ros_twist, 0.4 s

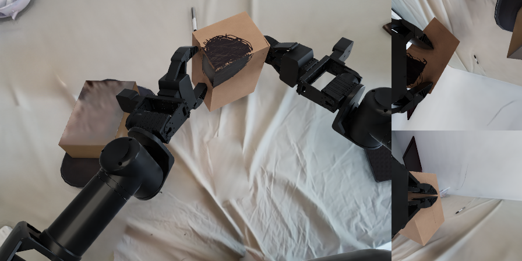R 611 -219 229, 84 48 -25, -26 -6 -96, 5. L 589 -75 224, 70 -63 -32, 49 11 87, 92. Camera 151 45 904, 37 -9 -92, -23 -97 0

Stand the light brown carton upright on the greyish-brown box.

right_twist: {linear: {x: -0.016, y: 0.167, z: 0.148}, angular: {x: -0.01, y: 0.00, z: 0.10}}
right_gripper: {position: 0.005}
left_twist: {linear: {x: -0.027, y: 0.171, z: 0.143}, angular: {x: 0.01, y: 0.00, z: 0.11}}
left_gripper: {position: 0.090}
